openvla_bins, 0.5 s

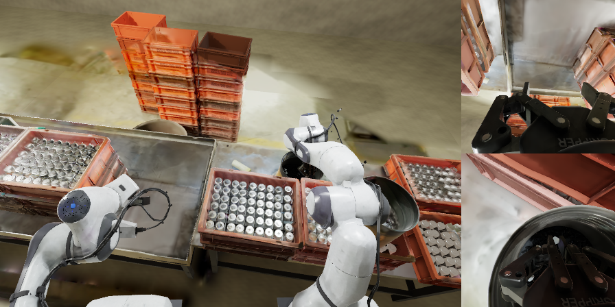R 410 128 1171, 17 89 42, -91 31 -28, 14. L -356 170 829, -4 16 99, -100 -1 -4, 88. Camera 1126, 3 -62 -78

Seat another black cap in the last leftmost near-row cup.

91 94 52 145 95 107 1 128 128 128 128 128 128 255
